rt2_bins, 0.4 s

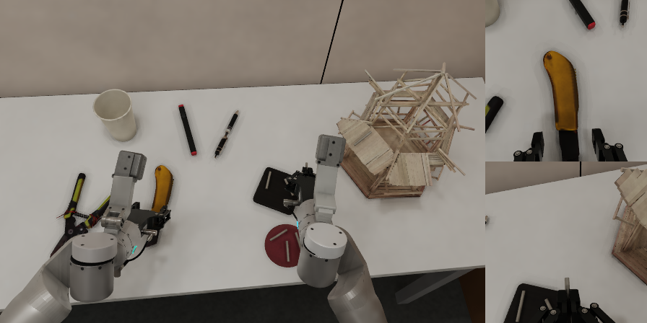R 574 -112 105, 83 -5 -56, -10 -99 -5, 3. L 503 207 72, 64 -9 -76, -13 -99 1, 51. Camera 181 21 870, 48 0 -88, 1 -100 1

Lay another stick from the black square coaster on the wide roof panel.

0 128 97 171 149 106 36 255 128 128 128 128 128 128 71
